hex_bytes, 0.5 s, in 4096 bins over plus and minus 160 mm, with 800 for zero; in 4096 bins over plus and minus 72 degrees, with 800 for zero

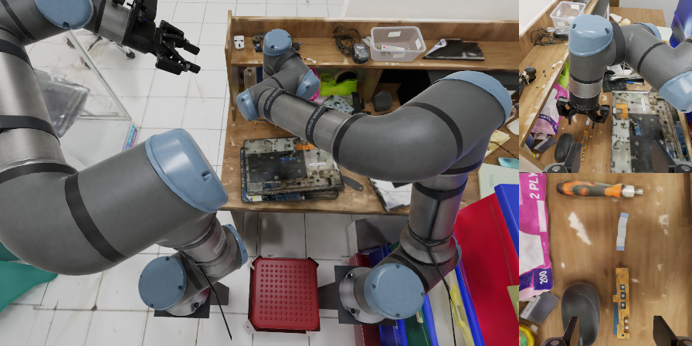R 42 799 675, 0 99 15, -1 15 -99, 67. L -166 496 567, 78 62 9, 12 0 -99, 66. Camera 908, -1 90 44, 100 1 0

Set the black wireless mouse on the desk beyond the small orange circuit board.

7FD7FD8108008008003D48008008008008008003FF
